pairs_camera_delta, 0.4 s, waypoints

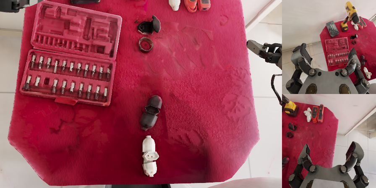R 326 -139 675, -24 -62 75, 97 -14 20, 121. L -223 -193 442, 11 -59 80, 95 29 8, 121. Camera 707, 17 -25 -95

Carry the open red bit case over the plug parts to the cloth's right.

R: position x=-30 y=+0 z=+0 rotation rx=-8.6 ry=-5.3 rz=+1.5 grip=-54 | L: position x=-2 y=+2 z=+14 rotation rx=-2.3 ry=+1.1 rz=-1.3 grip=-53
